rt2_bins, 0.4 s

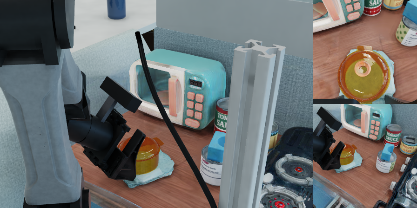R 247 110 19, 73 -20 -66, -31 -95 -6, 74. Camera -224 -315 511, 71 51 -48, 58 -81 0

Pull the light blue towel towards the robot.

0 120 126 128 129 128 128 0
